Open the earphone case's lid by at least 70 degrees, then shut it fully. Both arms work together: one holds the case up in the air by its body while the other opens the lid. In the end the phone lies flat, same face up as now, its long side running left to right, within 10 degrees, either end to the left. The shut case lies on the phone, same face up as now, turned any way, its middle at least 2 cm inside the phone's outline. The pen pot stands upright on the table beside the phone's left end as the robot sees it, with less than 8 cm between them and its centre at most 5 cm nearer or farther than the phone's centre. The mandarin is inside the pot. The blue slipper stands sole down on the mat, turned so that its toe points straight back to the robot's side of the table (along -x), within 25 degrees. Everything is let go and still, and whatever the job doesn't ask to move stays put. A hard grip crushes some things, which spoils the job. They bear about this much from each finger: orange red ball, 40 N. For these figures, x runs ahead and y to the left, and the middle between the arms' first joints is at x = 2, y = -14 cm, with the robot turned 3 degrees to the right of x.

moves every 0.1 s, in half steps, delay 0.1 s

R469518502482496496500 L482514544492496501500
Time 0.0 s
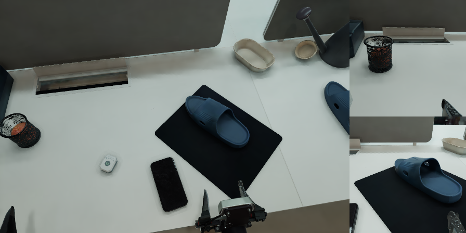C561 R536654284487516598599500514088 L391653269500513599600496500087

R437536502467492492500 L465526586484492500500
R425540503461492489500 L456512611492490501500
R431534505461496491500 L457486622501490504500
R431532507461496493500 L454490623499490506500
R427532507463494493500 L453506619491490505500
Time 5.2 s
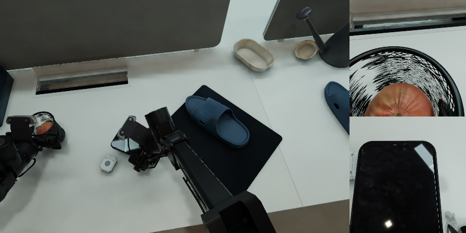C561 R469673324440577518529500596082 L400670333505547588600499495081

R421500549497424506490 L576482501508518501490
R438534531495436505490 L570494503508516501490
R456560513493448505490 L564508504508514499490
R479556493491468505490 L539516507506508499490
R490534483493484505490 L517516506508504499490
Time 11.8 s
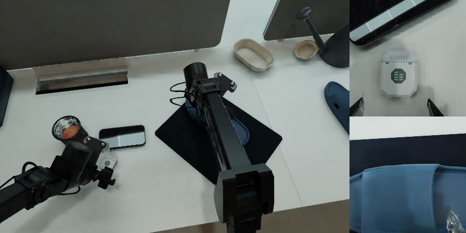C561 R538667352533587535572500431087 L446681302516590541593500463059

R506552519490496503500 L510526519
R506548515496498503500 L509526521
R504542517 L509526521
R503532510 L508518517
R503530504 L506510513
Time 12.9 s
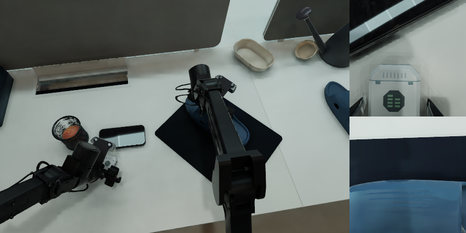C561 R540677356532589533573499432087 L447689306516589542593500463059

R498508498 L503498504
R498504498
hold
hold
hold
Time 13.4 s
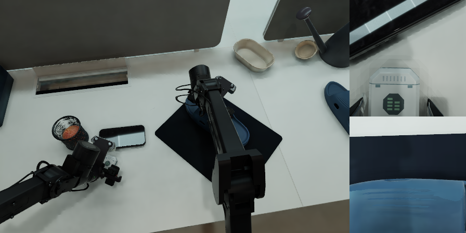C561 R540678356532589532573499432087 L447689306517589542593500463059

R500500498500500500460 L500500500500500500460
R500500500500500500460 L500500500500500500460
R500500500500500500460 L500500500500500500460
R500500498500500500460 L498500500500500500460
R500500498500500500460 L500500500500500500460
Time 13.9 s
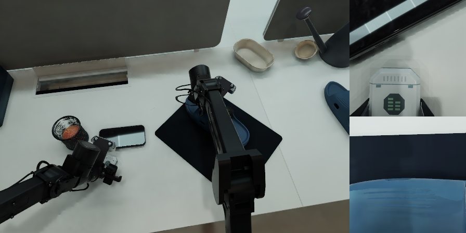C561 R540678356532589532573499432082 L447689306517589542593500463045

L500500500500500500460
R500486498 L500486500
R500472498 L498472500
R500460484498470500490 L500452498502506496490
R501450478502440498490 L502436498503510490490
R501452474506420499490 L503434494508522483490
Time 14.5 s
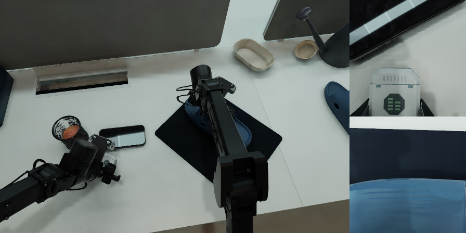C561 R540675351526591532583496444082 L448682306520588542592498461045

R498458482510412501490 L503440490511530477490
R494472481510410501490 L508444483513534473490
R493480479508408501490 L515446480514536471490
R492480481508408499490 L515444474518536470490
R492482481510408501490 L518448470518536470490
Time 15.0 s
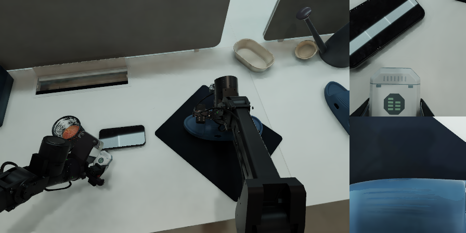C561 R541672343497592540600501507082 L448670302546578542579485440045

R491484479510408501490 L518450466520534470490
R491484475508408501490 L519452462522534468490
R490484470506408501490 L519454458524534469490
R488484468506408503490 L520456456524532467490
R488492466505406505490 L520460454526532467490
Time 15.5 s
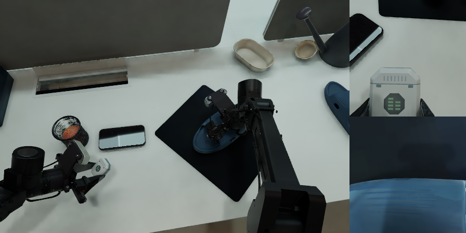C561 R541670337470591530573502568082 L451662293572559538558479421045

R489496460503406504490 L518462452526532467490
R489498458503408506490 L518462452526530467490
R489500456503408506490 L518460450529528465490
R490512454503408506490 L518460450530526466490
R490522452501408508490 L516460450530526466490
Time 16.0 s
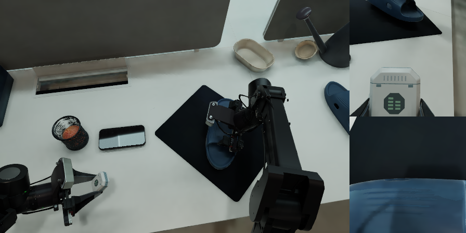C561 R541671329457590505519503598082 L454657283589535530538483409045

R490526467501438508490 L516458450529524465490
R492526481501468506490 L514460449529524463490
R495516495504490502490 L514464451527522465490
R494514501 L512466453526518469490
R494506501 L508472471519512480490
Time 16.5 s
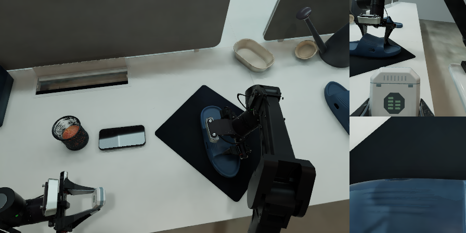C561 R540677323456589491484502599082 L457650272598503518518496402045

R494502503 L502482486509506491490
R494500503 L500492496
R494500503
R494500503
R494500503
R494500503
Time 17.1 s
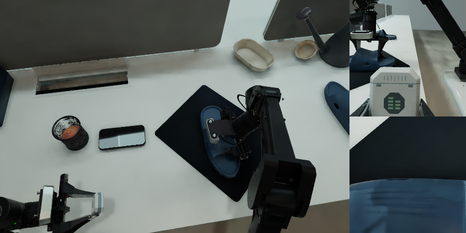C561 R540677323456589491484502599082 L458648270599499516516499401045

R494500501
R496500501
R496500501
hold
hold
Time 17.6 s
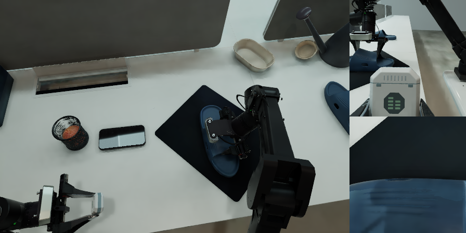C561 R540678324455589492484501599082 L458647270599499515515499401045

hold
hold
hold
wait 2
R500498498498500502514
R500498498498500500506
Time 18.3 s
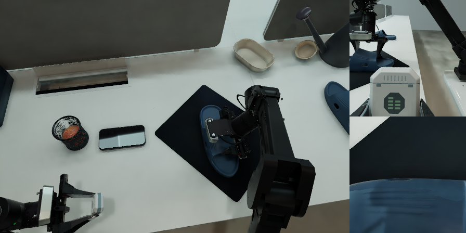C561 R539677324455589492484501599082 L458647270599499515515499401045

R506474499500500500506
R514452502
R518422500504500502500
R519404494503498506500
R497418479504498515500
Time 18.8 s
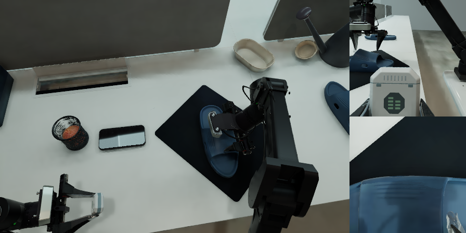C561 R541664325452587493484499599087 L458647270599499515515499401045

R474444465504498519500
R436464444496498530500
R406464432493498539500
R389466424488498547500
R387466423490498547500
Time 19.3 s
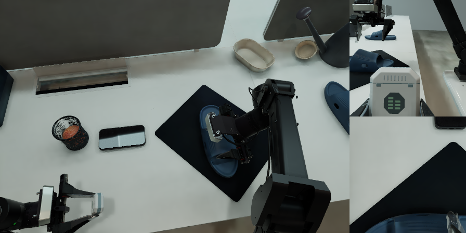C561 R525654310430571487484502599087 L458647270599499515515499401045

R389466424492500547500
R391466424496502546500
R389466424498502546500
R390464426498502548500
R390466428496502548500
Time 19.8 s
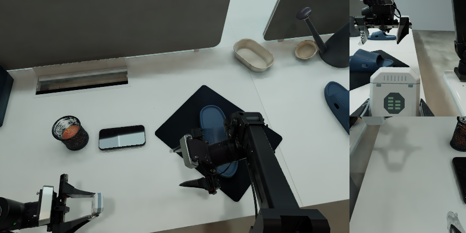C561 R498647289409539483483503598087 L458647270599499515515499401045

R390466428496502548500
R399478453497504542500
R429472473498502532500
R428474483499504528500
R440466478499504526500
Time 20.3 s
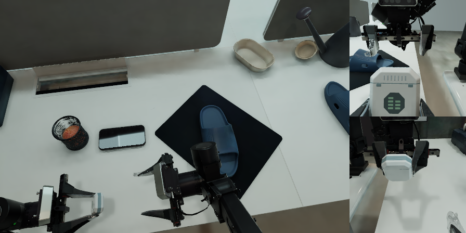C561 R477644274402510481481503598087 L458647270599499515515499401045

R443470489499508524500
R446474499501510524500
R465482508502510516500
R486482512505510511500
R496486514503508506500
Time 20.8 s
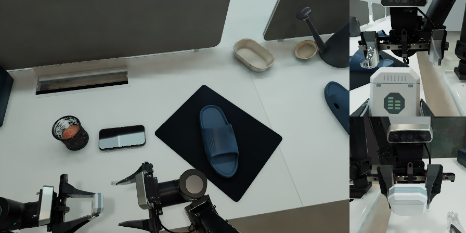C561 R468642271402498480480503598087 L458647270599499515515499401045

R498492514503508504500
R498490514503508504500
R498490514506508503500
R499492510504506502500
R499496506
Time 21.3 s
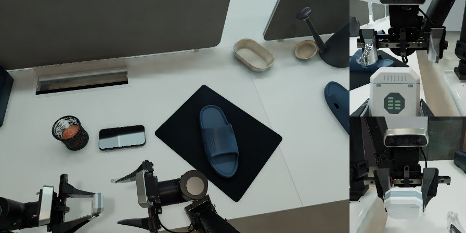C561 R468641272402497483483503598087 L458647270599499515515499401045

R500496504
hold
hold
hold
R478498497500500500468
